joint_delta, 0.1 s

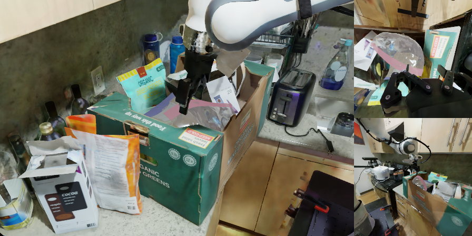R joints 3 -10 3 -126 1 123 -2, 527 55 341, 11 3 -99, -10 99 2, 87. Camera 216 569 720, 47 -67 -57, -82 -57 0

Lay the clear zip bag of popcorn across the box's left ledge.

R492577491584490493473500
